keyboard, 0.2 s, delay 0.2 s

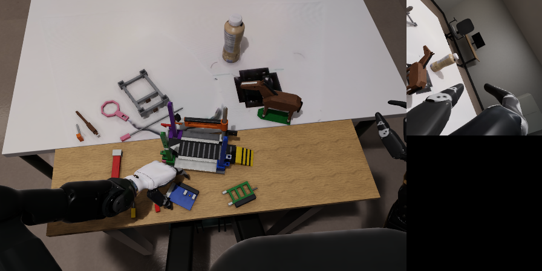R 380 556 339, -59 1 81, 36 -89 28, 27, tips -1 91 171, -1 139 179, -14 100 120, -32 100 120, -50 102 118. L -73 841 247, 44 87 -23, 45 0 89, 82, tips -2 76 169, -9 168 173, 7 102 116, 26 106 115, 44 111 111. Camera 872, 0 90 45, 100 0 0

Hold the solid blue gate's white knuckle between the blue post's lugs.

R> z4 L> d2 f4 s2 x2
